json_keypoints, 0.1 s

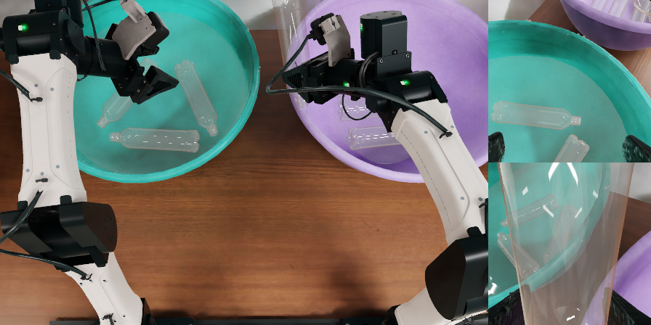R 450 -55 267, 50 66 -56, 61 -72 -32, 50. L 441 185 304, 34 -65 -68, -88 -48 2, 77. Camera 19 34 900, 37 1 -93, -1 -100 -2
{"right": {"points": [390.7, -135.3, 334.3, 429.0, -30.3, 278.4, 471.7, -80.7, 256.4]}, "left": {"points": [400.3, 263.4, 385.5, 398.4, 162.2, 304.9, 483.6, 208.5, 303.0]}}

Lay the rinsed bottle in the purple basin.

{"right": {"points": [379.4, -164.2, 349.6, 439.4, -87.9, 277.7, 455.1, -110.0, 272.7]}, "left": {"points": [403.7, 259.6, 371.8, 394.9, 171.7, 277.1, 484.0, 211.0, 282.5]}}
